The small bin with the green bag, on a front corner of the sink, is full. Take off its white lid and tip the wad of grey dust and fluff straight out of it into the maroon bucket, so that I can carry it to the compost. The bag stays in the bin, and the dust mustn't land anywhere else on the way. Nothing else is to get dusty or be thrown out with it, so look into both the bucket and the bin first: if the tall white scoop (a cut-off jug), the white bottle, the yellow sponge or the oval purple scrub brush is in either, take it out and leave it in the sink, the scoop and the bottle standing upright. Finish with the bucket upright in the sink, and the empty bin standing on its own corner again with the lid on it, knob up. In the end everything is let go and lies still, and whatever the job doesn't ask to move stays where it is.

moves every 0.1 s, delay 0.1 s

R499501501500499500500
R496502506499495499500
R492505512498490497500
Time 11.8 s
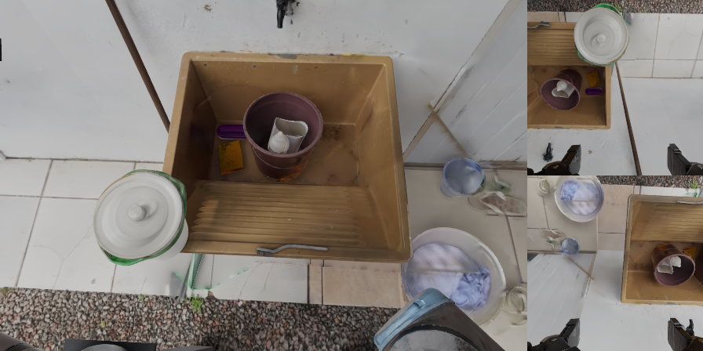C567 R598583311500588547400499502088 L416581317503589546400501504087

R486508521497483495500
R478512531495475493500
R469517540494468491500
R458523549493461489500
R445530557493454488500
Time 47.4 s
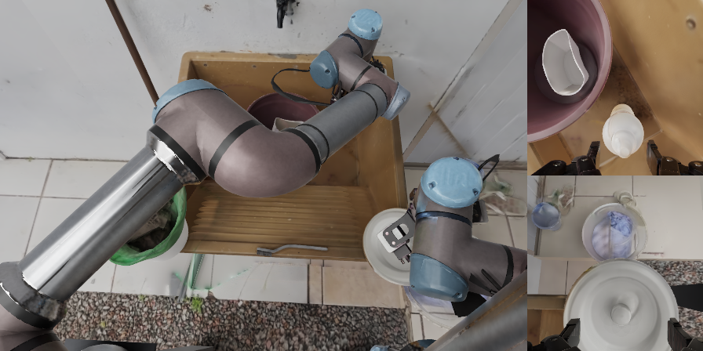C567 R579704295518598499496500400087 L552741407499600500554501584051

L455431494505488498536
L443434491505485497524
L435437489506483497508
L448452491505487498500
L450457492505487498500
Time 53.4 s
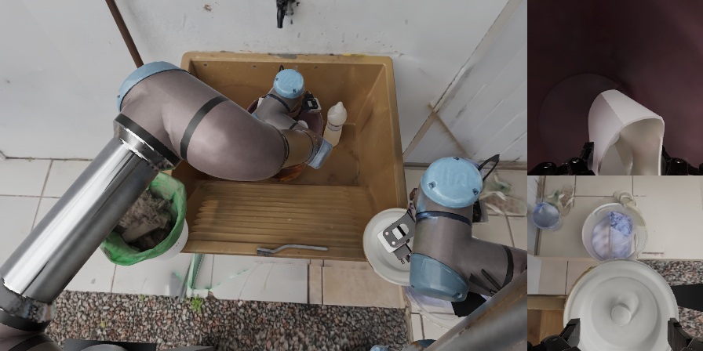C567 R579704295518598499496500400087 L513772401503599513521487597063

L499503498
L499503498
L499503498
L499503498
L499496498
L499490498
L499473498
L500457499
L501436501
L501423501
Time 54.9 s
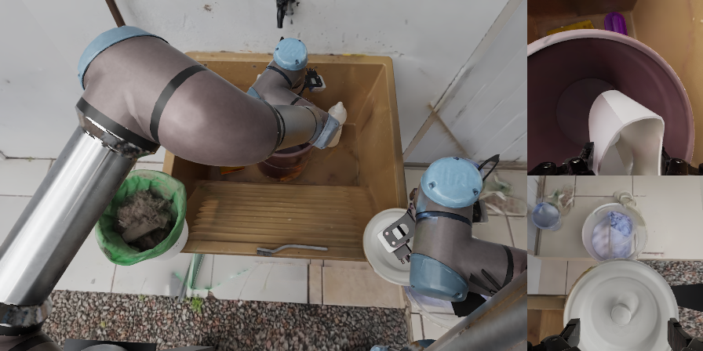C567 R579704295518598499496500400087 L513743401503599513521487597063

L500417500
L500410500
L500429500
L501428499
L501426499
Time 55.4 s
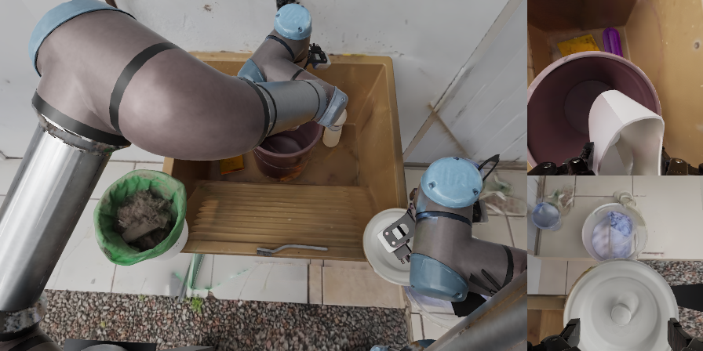C567 R579704295518598499496500400087 L513720401503599513522487597063

L508422495499496500490
L514419492499493500490
L526424486498486499490
L537428481497481499490
L547434476496475499490
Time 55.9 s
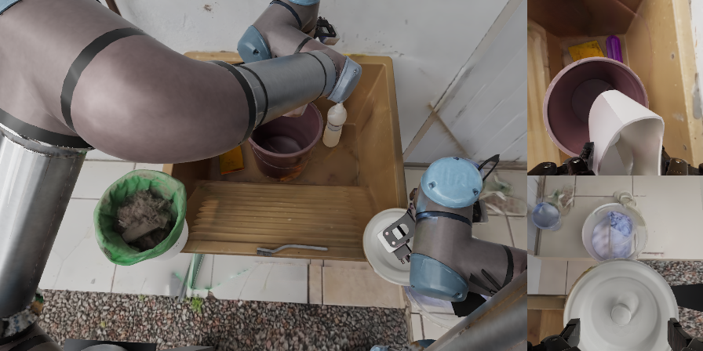C567 R579704295518598499496500400087 L516698399502599512516488598063

L555439472496472499490
L560441470495469499490
L562443469495468499490
L559447470495470499490
L555451472496472499490
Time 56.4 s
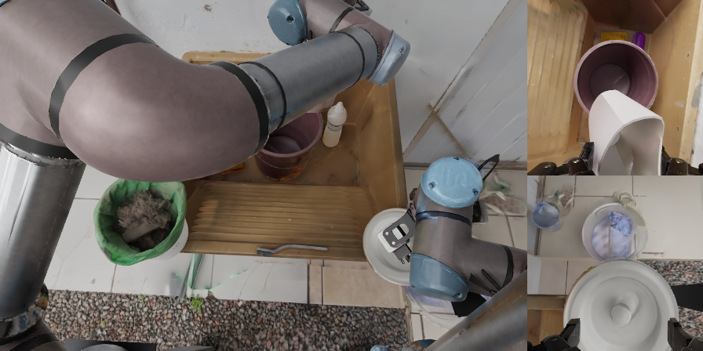C567 R579704295518598499496500400087 L531680391500600507487493599063

L545460477497477499490
L536468482497482499490
L524478488498488499490
L515486492499493499490
L508492496500496500490
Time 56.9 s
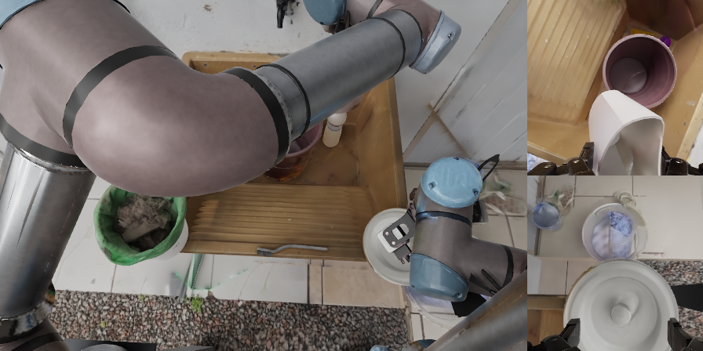C567 R579704295518598499496500400087 L544669385500600504465496594063

L505496497
L503496499
L502497499
L502497500
L501498500
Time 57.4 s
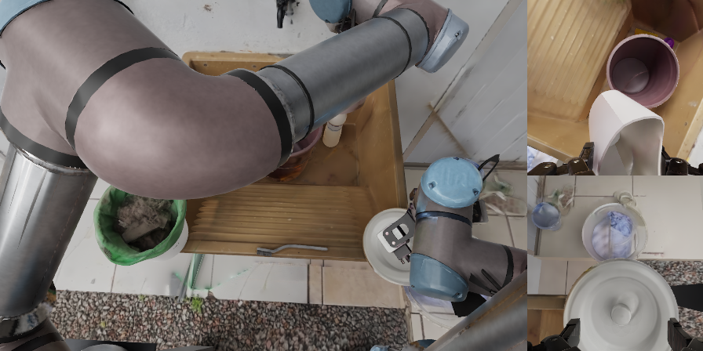C567 R579704295518598499496500400087 L545668384499600504462496593063

hold
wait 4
L503511502
L511540507500497501490
L522583512501493502490
L530634514502489503490
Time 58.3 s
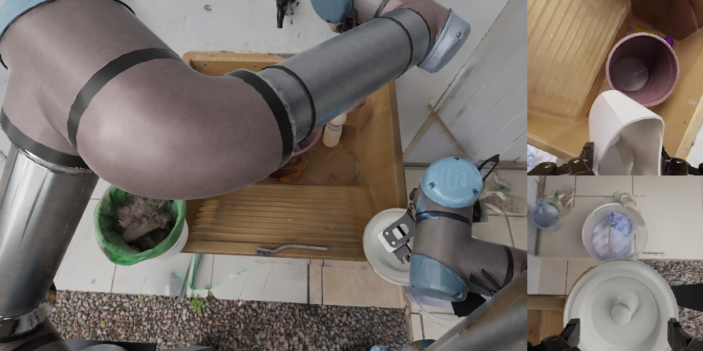C567 R579704295518598499496500400087 L547670385499600504462496592063

L526619511502490503490
L526650507503488503490
L518616503502491503490
L516646498503489503490
L510613497502491503490
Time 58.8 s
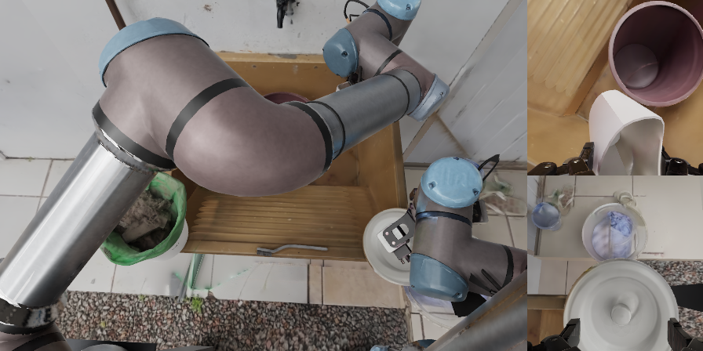C567 R579704295518598499496500400087 L554707388496600506452493588063

L506639491503489503490
L502607491502492502490
L498625486503491503490
L494625482503491502490
L493600485502492502490
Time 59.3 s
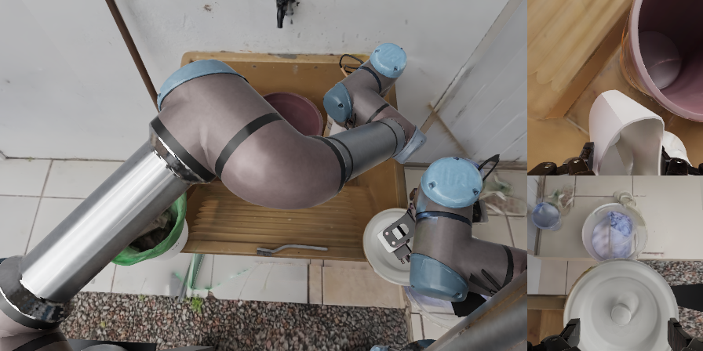C567 R579704295518598499496500400087 L557743386493599509444489582063

L492582486502494502490
L494553490501496501490
L495533493
L497519495
L498511497
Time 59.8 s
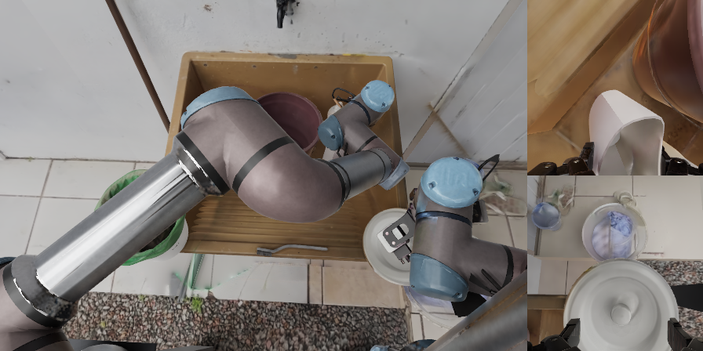C567 R579704295518598499496500400087 L555765383491599510440487579063

L498507498
L498506498
L499504498
L499503499
hold
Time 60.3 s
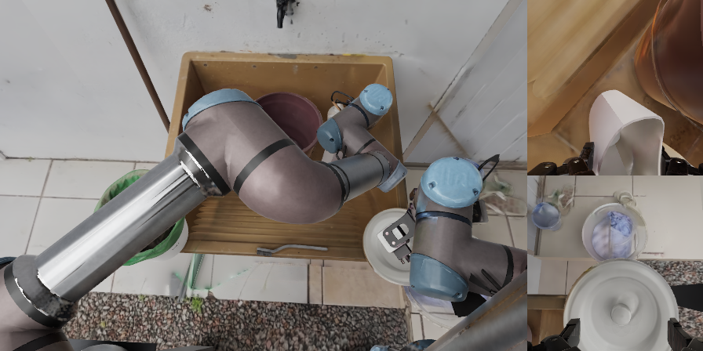C567 R579704295518598499496500400087 L555767382491599510440486578063

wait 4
L500502500
L500505500
L500509500
L500513500
L500514500
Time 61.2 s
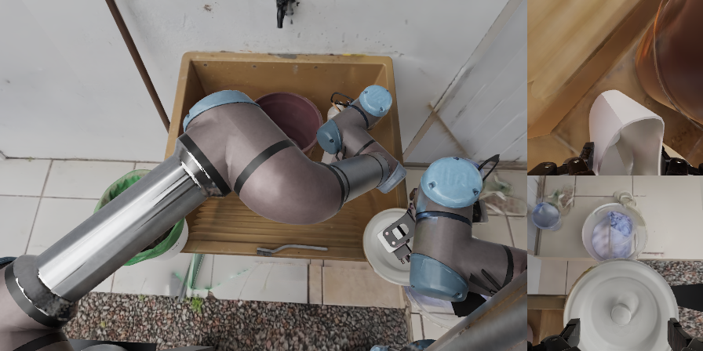C567 R579704295518598499496500400087 L555768382491599510439486578063

L500514500
L500511500500500500517
L500507500500500500517
L500504500500500500517
L500502500500500500517
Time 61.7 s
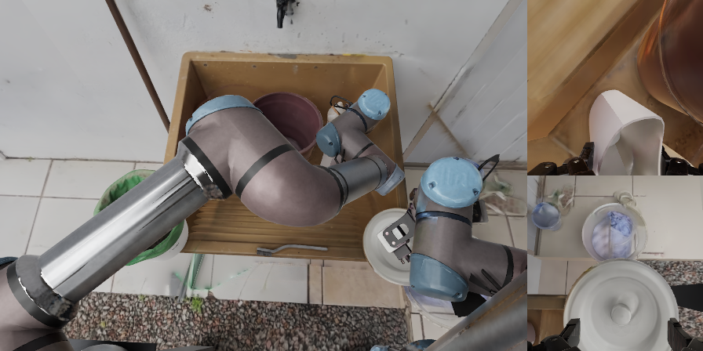C567 R579704295518598499496500400087 L555772382491599510440486578063

L500501500500500500516
hold
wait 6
L500494500
L500489500
L500474500
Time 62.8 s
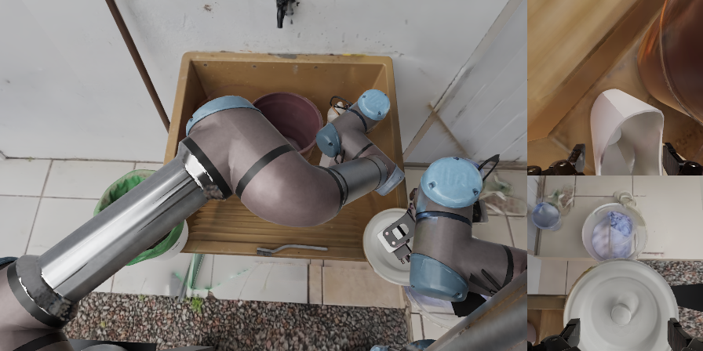C567 R579704295518598499496500400087 L555772382490599510440486578080

L501458501
L501441501
L501429501
L501420501
L501415500
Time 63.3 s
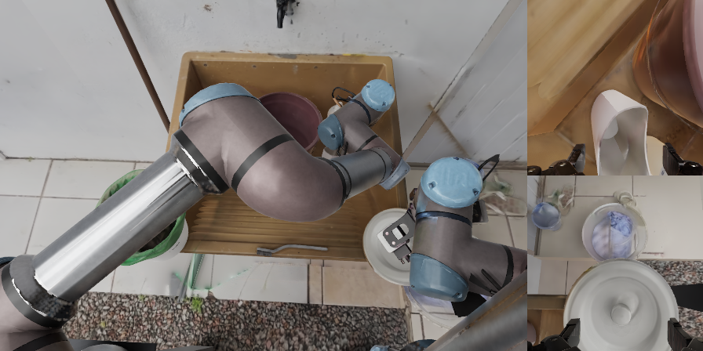C567 R579704295518598499496500400087 L555760382490599510440486578080

L500413500500500500507
L500412500500500500507
L500412500500500500507
L500411500500500500507
L500411500
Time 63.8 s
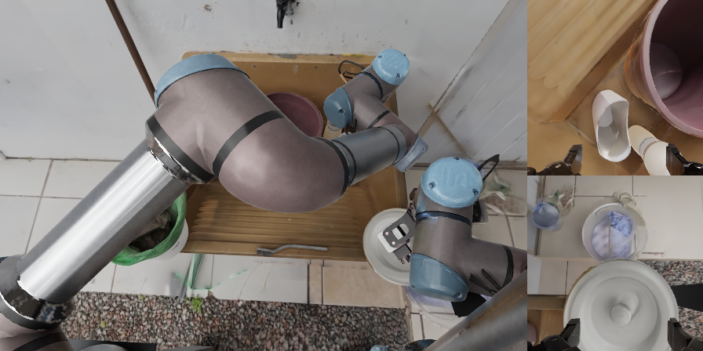C567 R579704295518598499496500400087 L555735382490599510440486578086

L500411500
L500417500
L500423500
L500437500
L500450500
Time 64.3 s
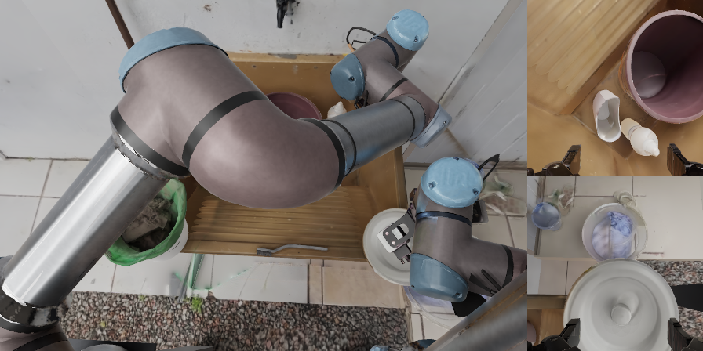C567 R579704295518598499496500400087 L555710382490599510440486579087

L500466500
L500478500
L500486500
L500491500
L500493500
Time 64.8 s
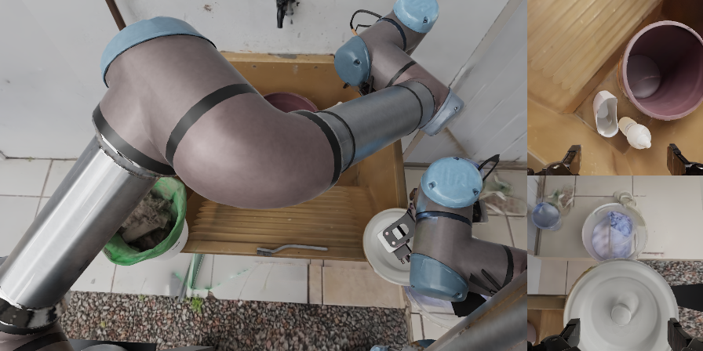C567 R579704295518598499496500400087 L555701382490599509440486579087

L500495500
L500497500
L500498500
hold
hold
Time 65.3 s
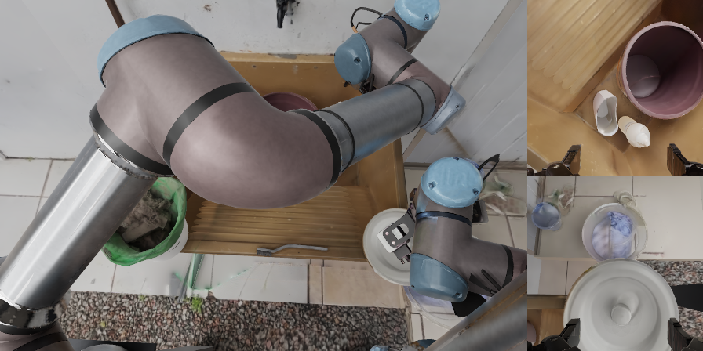C567 R579704295518598499496500400087 L555700382490599510440486578087

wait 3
L497501501
L489502503499501500500
L475504507497501500500
L458505511495503499500
L440506515493504498500
L421507516491505497500
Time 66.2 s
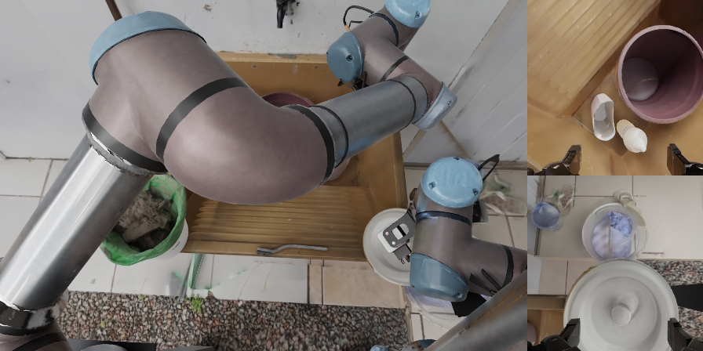C567 R579704295518598499496500400087 L550701384490599508440488579087

L404509516489506496500
L388509514487507495500
L374510509486508493500
L400507506489506494500
L392507500488507492500
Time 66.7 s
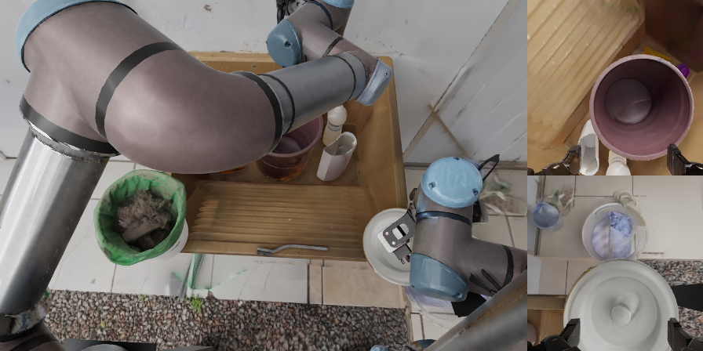C567 R579704295518598499496500400087 L524703388494600498445499583087

L384507492488507490500
L368506484487508487500
L394505484490506489500
L386504476491507486500
L381502466492507483500
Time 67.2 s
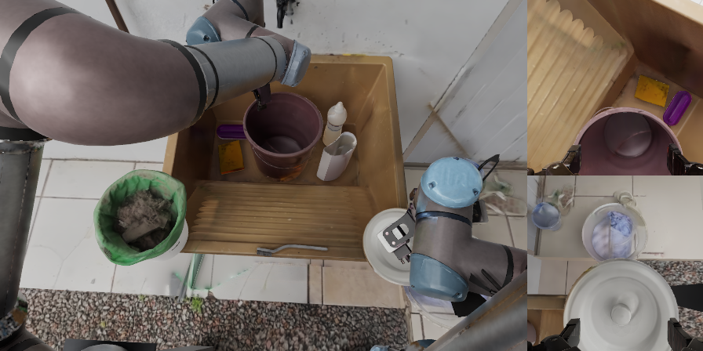C567 R579704295518598499496500400087 L486705386504599484453516587087

L405501471494506486500
L396500460495506483500
L392498449496506480500
L383497435498506477500
L408497446499505481500
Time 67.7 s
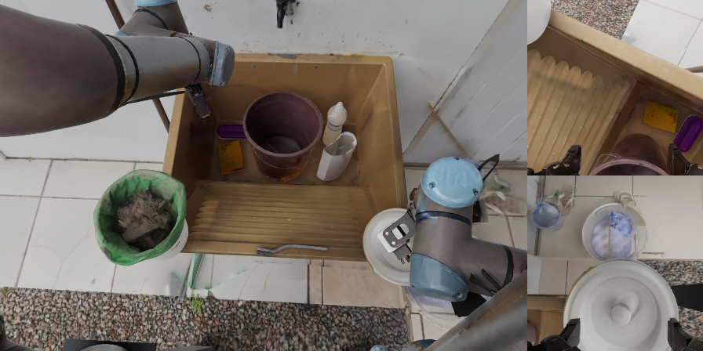C567 R579704295518598499496500400087 L453706375519595476463529588087

L409495437501504479500
L413493429503504477500
L411490418506504475500
L414487408510503473500
L421485403513502473500
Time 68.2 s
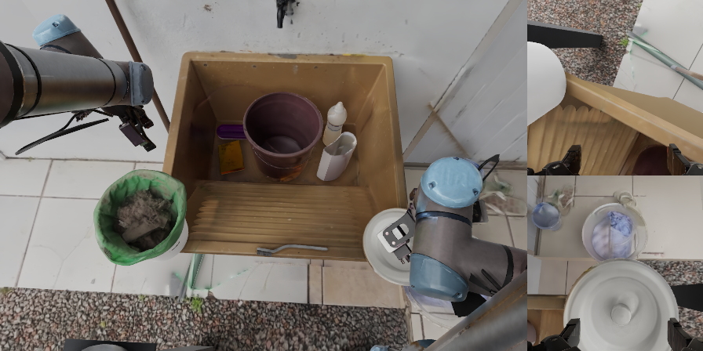C567 R579704295518598499496500400087 L424704354540589476475536590087

L432483402516501474500
L443482404518500476500
L455481407520499478500
L465481413521497480500
L474481420521497482500
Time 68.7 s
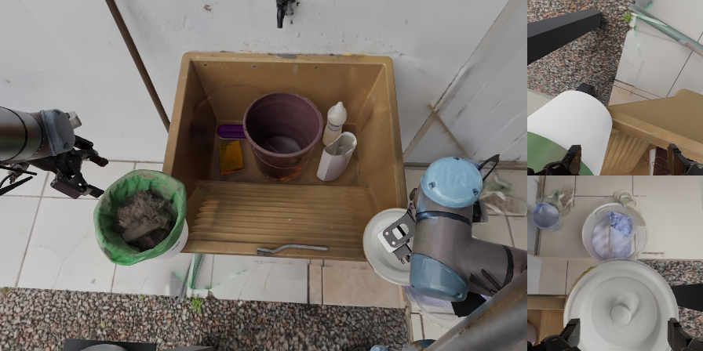C567 R579704295518598499496500400087 L405700328560579487484528595087

L481482428521496485500
L487483436520496488500
L491485446518496490500
L495487455515496492500
L497489465512497494500
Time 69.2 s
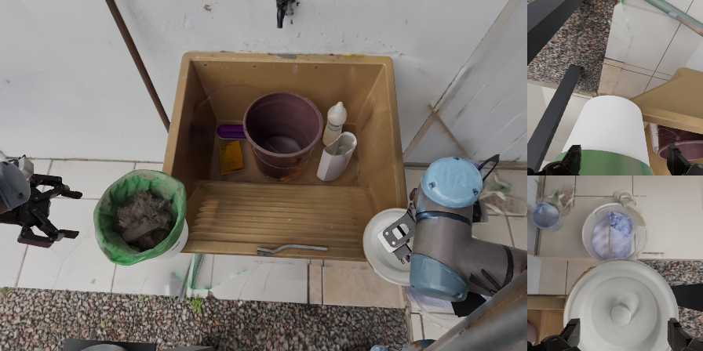C567 R579704295518598499496500400087 L398694305572569505484510598087

L499492475509497496500
L499495485506498498500
L500497492504499499500
L500498496
hold
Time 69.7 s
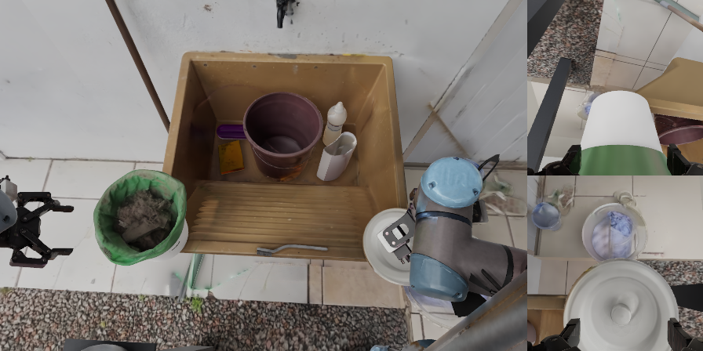C567 R579704295518598499496500400087 L398692297576564514481501598087

hold
hold
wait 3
R498500501501499500500
R494501506501495501500
R488502513503490502500
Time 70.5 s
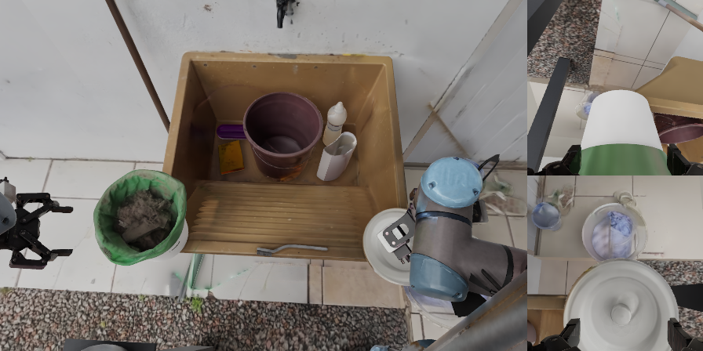C567 R579704295518598499496500400087 L398691296576564515481500598087

R479503520504483503500
R469503530506475504500
R458504537508468504500
R447504543509461505500
R435505546511454505500
